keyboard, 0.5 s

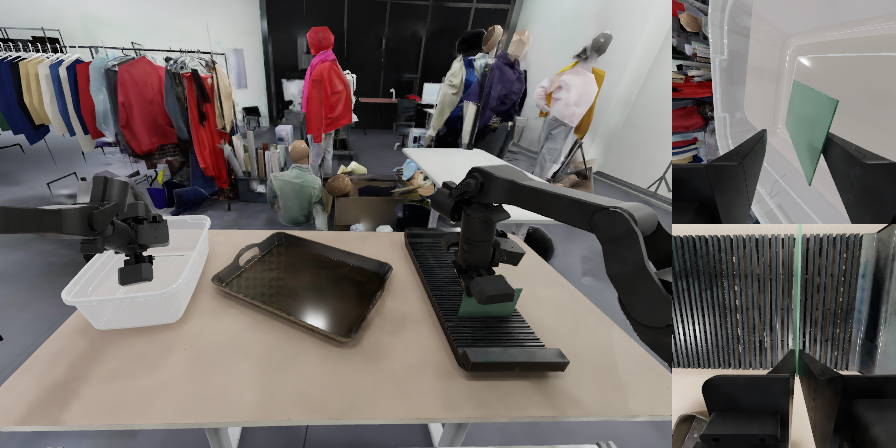R 287 400 456, 16 99 3, 4 2 -100, 1. L -452 409 599, -9 70 71, 24 71 -66, 47. Camera 495, 1 48 88, 100 -3 0

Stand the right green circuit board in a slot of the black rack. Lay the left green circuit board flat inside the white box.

R> f3 z32 L> d5 f13 s15 z32
